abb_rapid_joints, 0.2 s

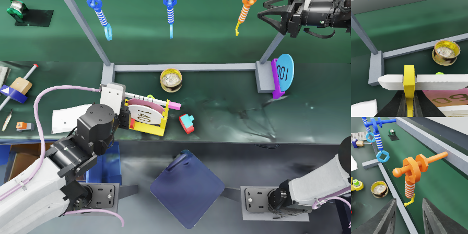R joints -6 106 102 -42 -58 -44, 467 -211 313, 44 81 -39, 88 -47 3, 31. L joints -38 58 25 0 -25 -10, 288 179 157, 86 -12 -49, -19 -98 -9, 7. Camera 55 3 715, 30 2 -95, 2 -100 -2
T_ROB_R: MoveAbsJ [-5.6,106.3,102.2,-42.5,-57.8,-43.6], vmax, fine, tool0;
T_ROB_R: g_MoveTo 30.9;
T_ROB_L: MoveAbsJ [-37.9,57.9,25.3,-0.4,-25.3,-9.6], vmax, fine, tool0;
T_ROB_L: g_MoveTo 7.0;

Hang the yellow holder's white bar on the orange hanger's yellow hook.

T_ROB_R: g_MoveTo 31.9;
T_ROB_L: MoveAbsJ [-37.8,56.1,26.7,3.9,-25.6,-11.0], vmax, fine, tool0;
T_ROB_L: g_MoveTo 0.0;
